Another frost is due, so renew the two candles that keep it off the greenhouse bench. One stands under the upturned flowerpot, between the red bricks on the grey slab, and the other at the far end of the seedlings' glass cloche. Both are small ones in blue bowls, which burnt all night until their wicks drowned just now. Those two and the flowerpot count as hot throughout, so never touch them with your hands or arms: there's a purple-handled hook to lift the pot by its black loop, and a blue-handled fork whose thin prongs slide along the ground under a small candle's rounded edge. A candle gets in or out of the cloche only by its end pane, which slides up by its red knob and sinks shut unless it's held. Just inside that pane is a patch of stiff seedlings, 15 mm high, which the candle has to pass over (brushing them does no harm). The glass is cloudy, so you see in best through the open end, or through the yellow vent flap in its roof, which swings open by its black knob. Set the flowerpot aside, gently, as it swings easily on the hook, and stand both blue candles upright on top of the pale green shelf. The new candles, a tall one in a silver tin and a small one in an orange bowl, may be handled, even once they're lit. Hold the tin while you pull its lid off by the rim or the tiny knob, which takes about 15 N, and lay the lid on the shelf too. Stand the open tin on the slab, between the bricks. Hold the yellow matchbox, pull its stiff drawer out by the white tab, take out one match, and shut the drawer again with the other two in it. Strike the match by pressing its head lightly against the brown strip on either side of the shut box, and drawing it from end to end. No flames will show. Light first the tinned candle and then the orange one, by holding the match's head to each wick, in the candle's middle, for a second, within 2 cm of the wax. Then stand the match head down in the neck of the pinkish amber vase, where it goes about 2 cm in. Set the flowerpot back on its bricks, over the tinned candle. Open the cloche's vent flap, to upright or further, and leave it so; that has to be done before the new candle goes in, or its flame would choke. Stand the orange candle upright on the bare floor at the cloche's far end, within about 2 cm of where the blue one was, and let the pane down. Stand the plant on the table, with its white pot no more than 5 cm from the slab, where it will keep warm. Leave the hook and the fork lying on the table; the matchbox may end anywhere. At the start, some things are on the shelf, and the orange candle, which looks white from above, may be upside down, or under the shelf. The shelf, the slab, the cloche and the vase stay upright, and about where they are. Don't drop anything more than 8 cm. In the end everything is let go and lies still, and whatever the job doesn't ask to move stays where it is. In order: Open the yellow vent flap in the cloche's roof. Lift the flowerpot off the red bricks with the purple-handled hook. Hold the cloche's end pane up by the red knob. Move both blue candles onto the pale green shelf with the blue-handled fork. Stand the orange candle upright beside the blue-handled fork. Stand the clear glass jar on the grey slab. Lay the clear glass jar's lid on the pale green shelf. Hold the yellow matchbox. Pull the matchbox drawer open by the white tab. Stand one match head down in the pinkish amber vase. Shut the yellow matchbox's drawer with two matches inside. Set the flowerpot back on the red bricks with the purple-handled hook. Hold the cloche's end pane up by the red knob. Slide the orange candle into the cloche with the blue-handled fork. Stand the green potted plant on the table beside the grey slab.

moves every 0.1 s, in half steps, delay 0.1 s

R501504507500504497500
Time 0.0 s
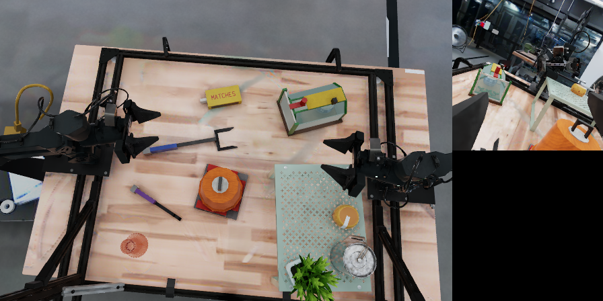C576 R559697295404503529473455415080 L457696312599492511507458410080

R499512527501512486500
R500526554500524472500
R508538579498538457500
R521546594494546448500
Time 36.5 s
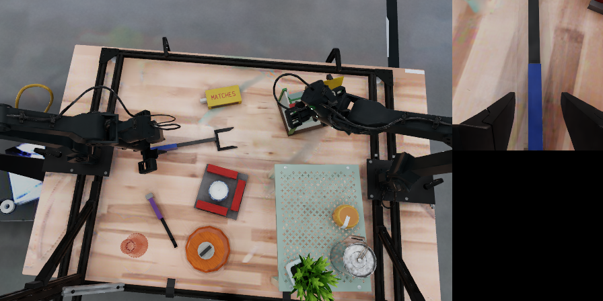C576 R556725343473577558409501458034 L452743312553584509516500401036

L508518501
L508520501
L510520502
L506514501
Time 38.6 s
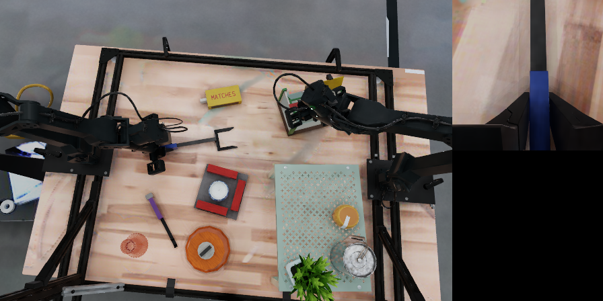C576 R556725343474577558409501458017 L456751312553584509517501401013

R500500500500500500492 L500500500500500500488
R500492500 L501488502
R502484499 L501476502
R500476500 L503468500
R500478500 L503472500
R500480500 L514482504
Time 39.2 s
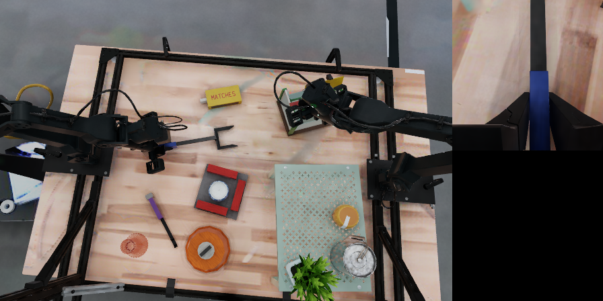C576 R556722343474577558409501458017 L456747313552585509517501401013

R500482500 L525490508502498499490
R500482500 L530492509
R500482500 L530492509500496500490
R500484500 L530492509
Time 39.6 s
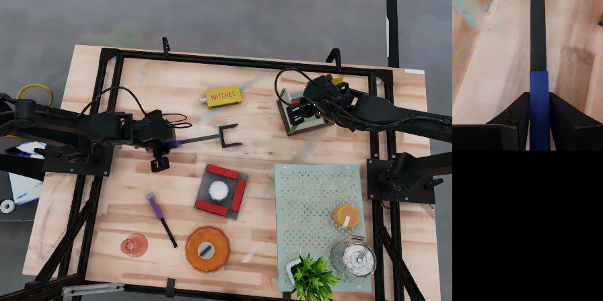C576 R556719343474577558409501458017 L461745314552585510517501402013

R500482500 L532492510
R500484500 L526494510500498497490
R500484500 L526494510
R500486500 L528494508500498500490
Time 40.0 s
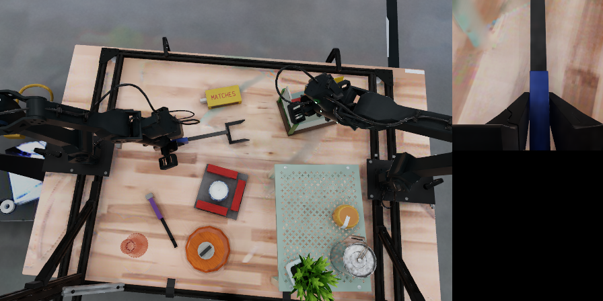C576 R556716343474577558409501458017 L465744315553584511519501402013

R500484500 L530494509
R500484500 L530494509500496500490
R500484500 L529496510
R500484500 L529496510
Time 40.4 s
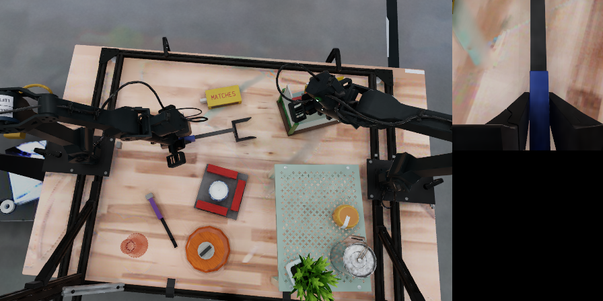C576 R556713343474577558409501458017 L471744317552585511520501402013

R500484500 L530494509500498497490
R500486500 L526494507
R500486500 L526496510
R500488500 L528496508500498500490
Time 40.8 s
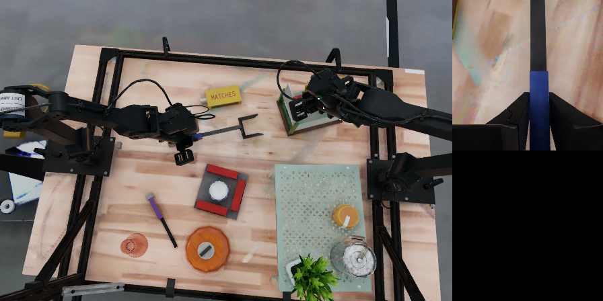C576 R556711343474577558409501458017 L476743318552584512522500402013

R500486500 L530494509
R500486500 L526494507
R500488500 L522496508500498500490
R500490500 L519498508
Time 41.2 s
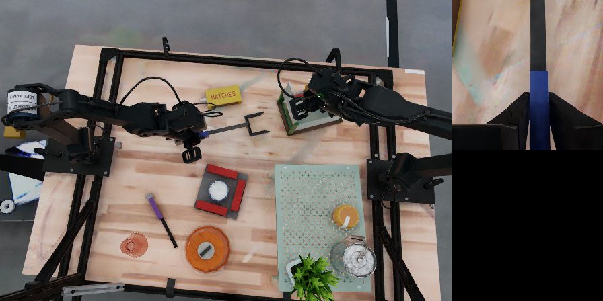C576 R556708343474577558409501458017 L482743320552585512523500403013

R500492500 L521496506500498497490
R500490500 L519496505
R500490500 L517496504
R500492500 L514498504500498500490
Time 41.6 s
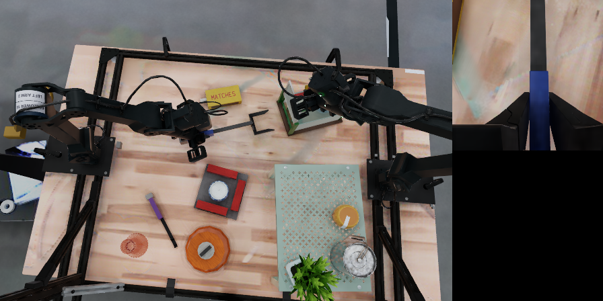C576 R556707343474577558409501458017 L485743321552584513523500403013

R500496500 L512498505
L511498504
L511498504
L511500504
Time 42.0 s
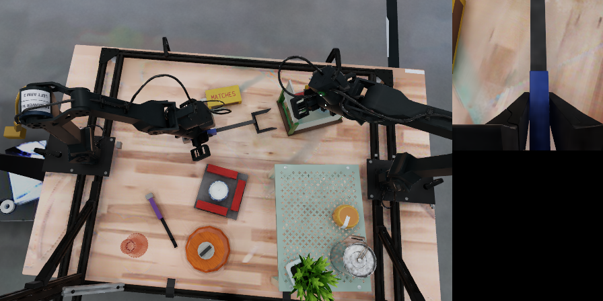C576 R556707343474577558409501458017 L487743322552585513524500403013

L510500502
L511498501
L510498502
L511498504
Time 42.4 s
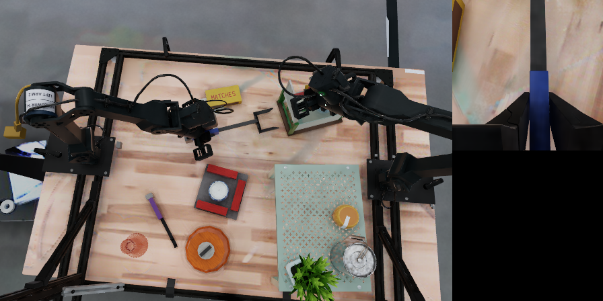C576 R556707343474577558409500458017 L489743322552584513524500403013

L513498503
L511498504
L511498504
L510500502
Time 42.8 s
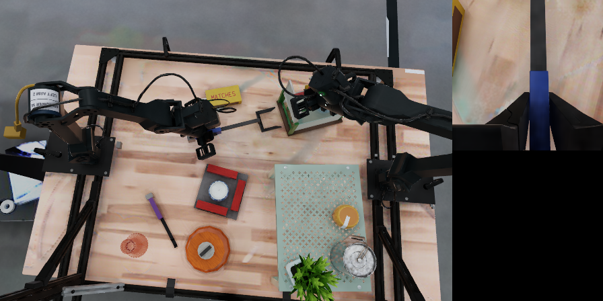C576 R556707343474577558409500458017 L491743323552585514525500403013

L507498502
L503498500
hold
hold
